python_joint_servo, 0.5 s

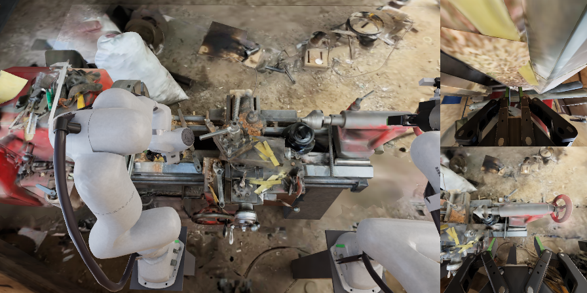R joints -3 -63 -6 -159 -3 126 -6, 353 -436 404, 51 -1 -86, 1 -100 2, 88. L joints 15 18 -15 -147 91 134 23, 424 498 14, 19 65 -73, -96 27 0, 23. Camera -117 126 1129, 45 3 -89, 3 -100 -2
right.servo_j([-0.046, -1.106, -0.110, -2.779, -0.060, 2.195, -0.100])
right.gripper.move(0.088)
left.servo_j([0.268, 0.317, -0.255, -2.564, 1.595, 2.347, 0.406])
left.gripper.move(0.023)

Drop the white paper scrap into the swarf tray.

left.servo_j([0.263, 0.277, -0.274, -2.588, 1.534, 2.340, 0.441])
left.gripper.move(0.000)
